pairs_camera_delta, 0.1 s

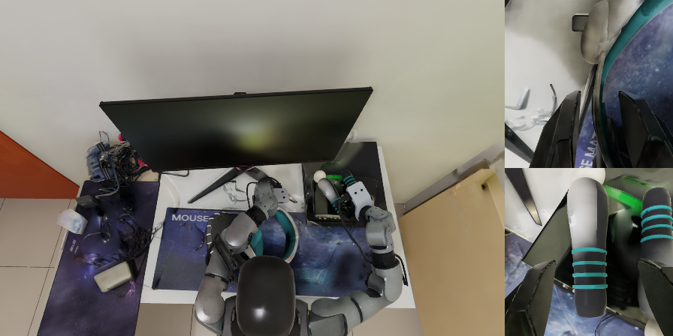R 303 107 905, -25 -23 94, 90 -40 14, 59. L 31 141 1020, -2 41 91, 18 90 -40, 29. Camera 1047, 0 -44 -90

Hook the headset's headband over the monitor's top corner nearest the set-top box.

R: position x=-1 y=+0 z=-1 rotation rx=-0.2 ry=-0.5 rz=+0.2 grip=+1 | L: position x=-2 y=+0 z=+1 rotation rx=+0.3 ry=-0.5 rz=+0.3 grip=-1
